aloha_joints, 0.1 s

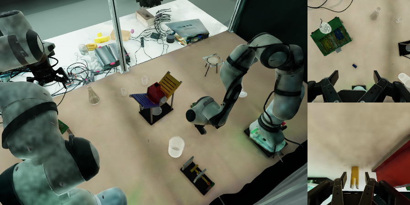R joints 23 27 35 -139 -36 109 2, 198 -333 30, -5 -72 -69, 100 -6 -1, 49. L joints -1 -5 -4 -92 0 85 -1, 514 494 498, -6 0 -100, -4 -100 0, 88. Camera -189 381 1154, 52 -29 -80, -49 -87 0
[-0.015, -0.088, -0.069, -1.613, 0.002, 1.492, -0.023, 1.00, 0.401, 0.472, 0.605, -2.421, -0.621, 1.904, 0.031, 0.56]

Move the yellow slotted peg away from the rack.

[-0.015, -0.088, -0.069, -1.613, 0.002, 1.492, -0.023, 1.00, 0.395, 0.470, 0.599, -2.446, -0.632, 1.946, 0.056, 0.56]
